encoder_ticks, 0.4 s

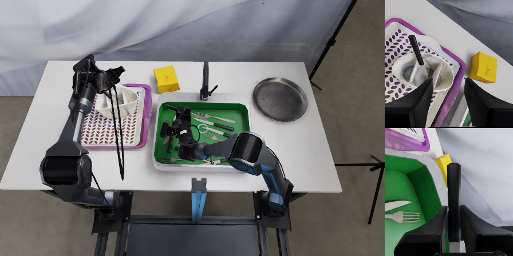R joints 72 120 -62 72 -56 -105, 357 46 133, 95 16 -28, 32 -30 90, 16. L joints -3 86 -76 3 46 -34, 412 304 270, 64 5 -76, 43 -85 31, 42. Camera -170 3 974, 47 -1 -88, -2 -100 0
2867,3414,1340,2869,1412,848,16,2014,3026,1184,2086,2566,1658,42

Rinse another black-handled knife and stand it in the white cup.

2848,3366,1477,2792,1381,961,0,1930,2997,1201,2095,2612,1563,42
